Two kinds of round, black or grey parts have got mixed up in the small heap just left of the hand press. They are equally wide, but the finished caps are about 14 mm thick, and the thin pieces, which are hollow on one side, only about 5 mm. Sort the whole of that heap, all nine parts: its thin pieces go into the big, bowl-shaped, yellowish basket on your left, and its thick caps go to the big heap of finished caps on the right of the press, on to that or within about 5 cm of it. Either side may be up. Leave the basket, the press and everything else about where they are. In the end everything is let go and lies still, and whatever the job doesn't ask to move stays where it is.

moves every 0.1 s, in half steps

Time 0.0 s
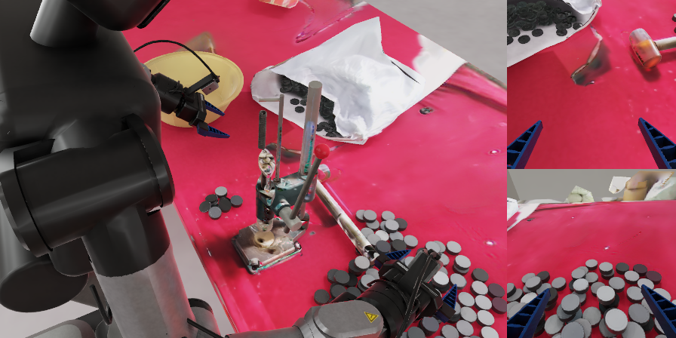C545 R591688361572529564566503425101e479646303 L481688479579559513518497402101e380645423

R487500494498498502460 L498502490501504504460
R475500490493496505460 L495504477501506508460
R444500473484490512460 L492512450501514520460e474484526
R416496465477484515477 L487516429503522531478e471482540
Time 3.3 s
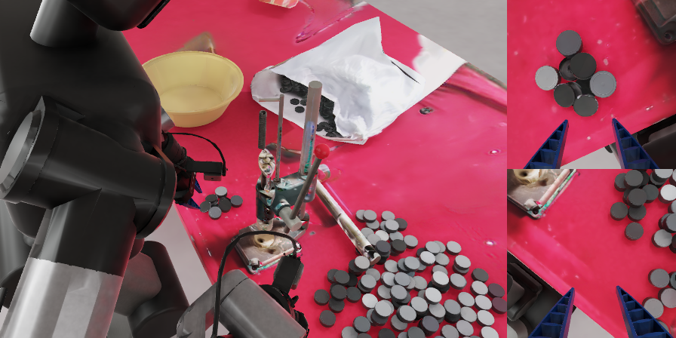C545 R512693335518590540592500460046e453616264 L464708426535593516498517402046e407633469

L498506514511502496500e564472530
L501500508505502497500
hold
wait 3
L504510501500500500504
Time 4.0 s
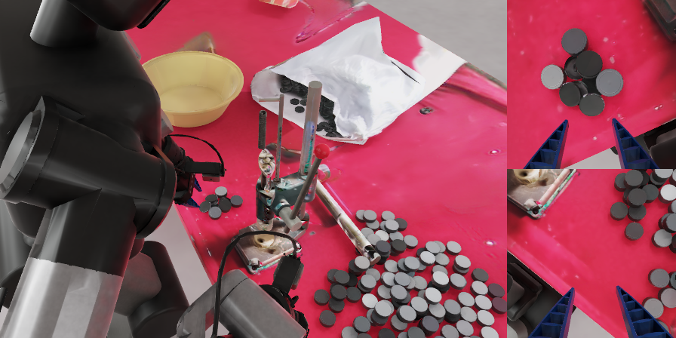C545 R512693335518590540592500460046e453616264 L464709427535592518497520402047e414630472

L510520504
L515534508500500498500
L519542509
L513530508
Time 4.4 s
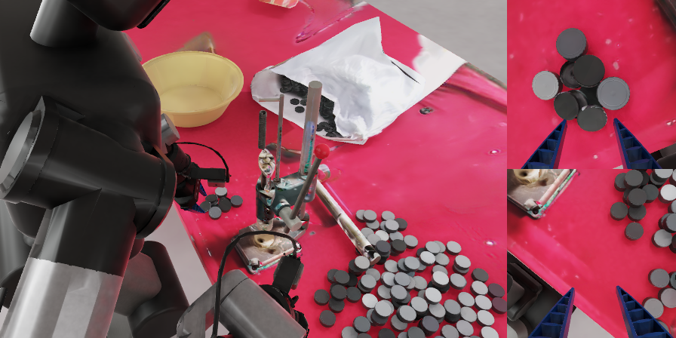C545 R512693335518590540592500460046e453616264 L467716428535592518497520402049e414631471

L510518504
L506510503500500498496
L504508503
L502504502502500498474
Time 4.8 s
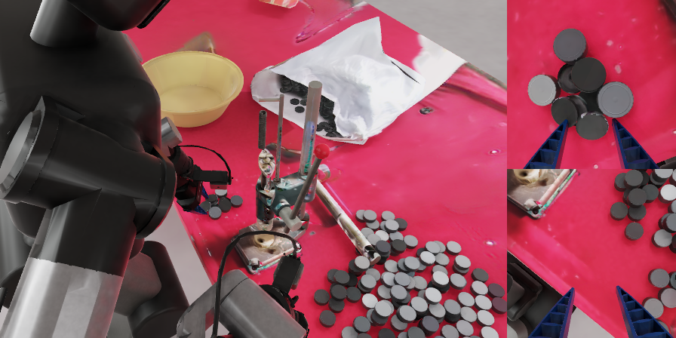C545 R512693335518590540592500460046e453616264 L468718429536592518497520402041e415632471

L502502500502500498476
L500500498500500498487
L500500500500500498490
L500500500500500498489
L500500500500500498490
L500484500
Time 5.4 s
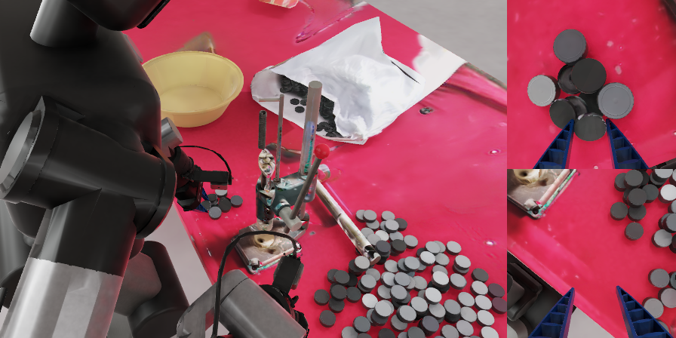C545 R512693335518590540592500460046e453616264 L468717429536592518497520402033e415631471

L500470500
L500448510495506503490
L501432520493514509490
L508436542486526514490e479418559
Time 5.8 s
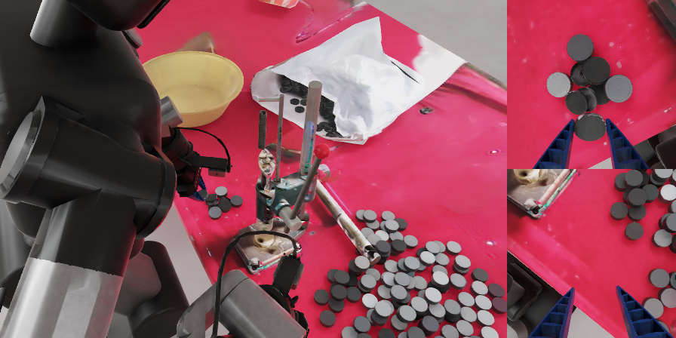C545 R512693335518590540592500460046e453616264 L467707431531594510488514402033e415623478

L508448552478536523490e478390565
L507462556483526518490
L516470543489518508490
L505486521495510505490
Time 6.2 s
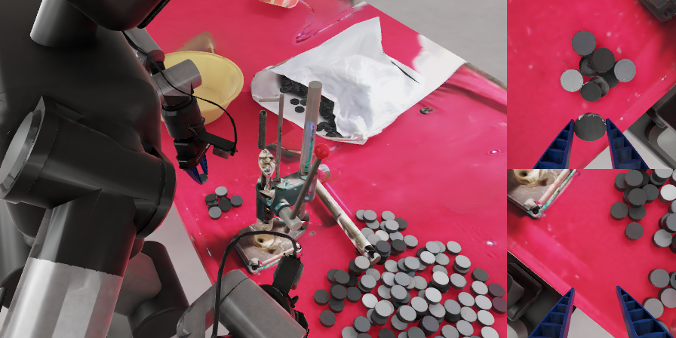C545 R512693335518590540592500460046e453616264 L467701439520598493469500405033e412606486

L506494511
hold
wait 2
L500494514500498500490
L498490526502496500490
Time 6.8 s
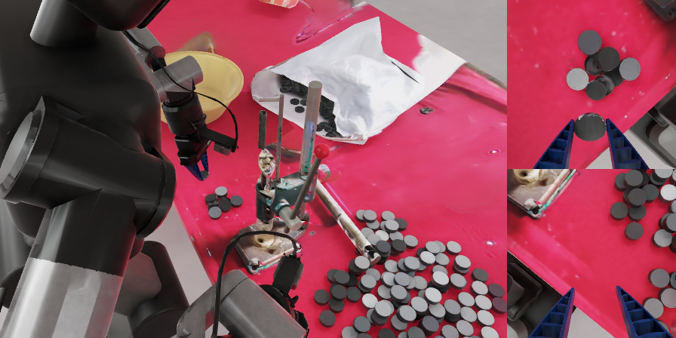C545 R512693335518590540592500460046e453616264 L467700441520598494469500405033e411603487

L496478562507492497490
L492468588507488495490
L486460617509482495490
L484456627509480497490
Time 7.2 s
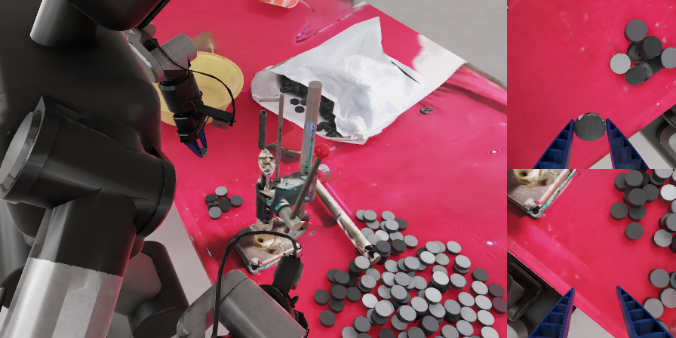C545 R512693335518590540592500460046e453617264 L465693460523597500478505402033e404590489

R490504511502492500500 L483456635511480496490
R482506524502486500500 L485456633513480496490
R462514551502472500500 L482466629510482498490
R446522577504456499500 L486474627511482496490
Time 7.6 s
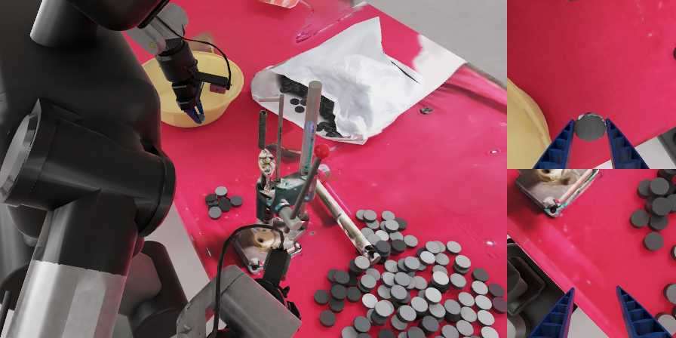C545 R506696342511589543597500475046e455619265 L462685487525596511492513401033e396576488

R433524595506450501500 L484486627511480496490
R432526597506448501500 L481494623509482495490
R433524605506456499500 L480504616509484497490
R437522608502466498500 L479514608508484499490
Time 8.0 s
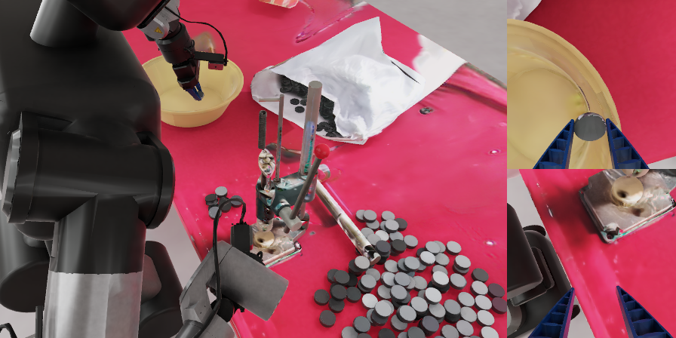C545 R492702361496588546600500507046e462630274 L459684512526595520504520402033e394573487

R439514616500480500500 L484524587505488497490e497532504
R445510619498492500500 L485528572504490499490e497538504
R448506623496506501500 L484540564502490498490
R452504624493516503500e499562623 L486548561502492498490
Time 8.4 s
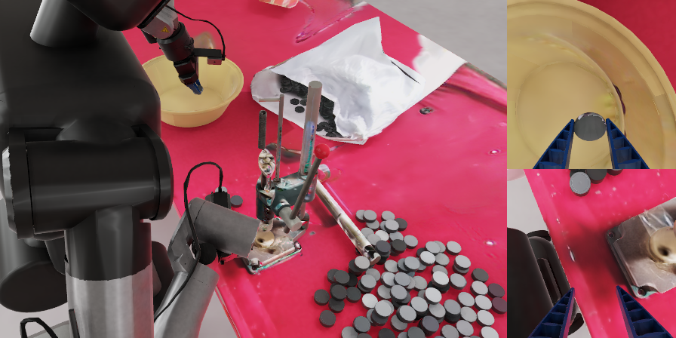C545 R482705384496591542600501507046e461645295 L457690527526593525510523403033e395582488

R457502631493524505500e504548632 L487562555502492498490
R463504630491530505500 L486574548502494500490
R470504625493536509500 L486582536
R474506615494538513500e501506626 L489584529500496500490
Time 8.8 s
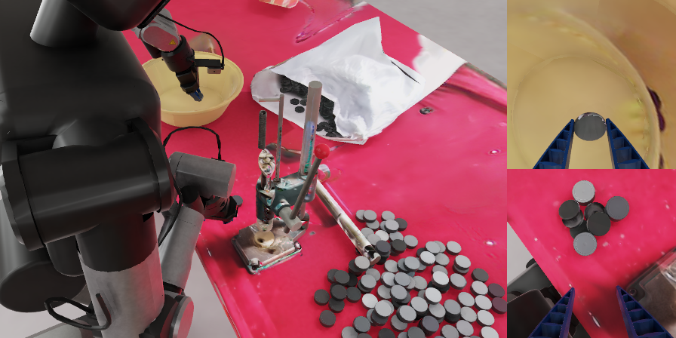C545 R475707409501593536598507481046e459652322 L455705537526593527513524404033e399594488

R485506581496528510500e522498582 L493564517
R496502550497516504500 L493544509
R501502522498508502500 L495520507500500500514
R499500508e511498508 L498506502500500500512
